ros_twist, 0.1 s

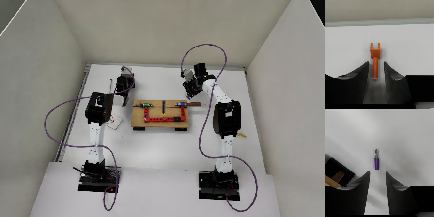R 499 -165 61, 38 34 -86, 69 -73 1, 30. L 626 229 26, 98 -6 -21, -6 -100 0, 28. Camera -108 -23 984, 47 2 -88, 5 -100 0

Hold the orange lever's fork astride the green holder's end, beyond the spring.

right_twist: {linear: {x: 0.004, y: 0.003, z: -0.033}, angular: {x: 0.00, y: 0.00, z: 0.00}}
right_gripper: {position: 0.030}
left_twist: {linear: {x: 0.013, y: 0.002, z: -0.011}, angular: {x: 0.00, y: 0.00, z: 0.00}}
left_gripper: {position: 0.028}
